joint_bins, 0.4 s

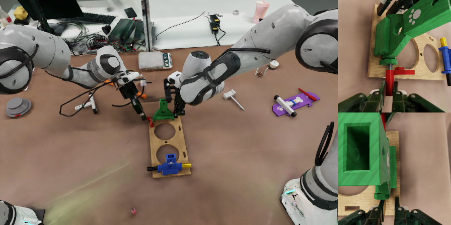R joints 24 30 17 -122 8 158 -58, 435 -93 26, -2 25 -97, 100 1 -2, 18. L joints -22 48 -14 -91 -32 114 65, 425 61 37, -59 -40 -70, -75 -4 66, 15. Camera -202 3 857, 62 -6 -79, -10 -99 0

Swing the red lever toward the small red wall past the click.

127 128 129 128 128 127 127 69 129 130 128 130 128 128 130 0
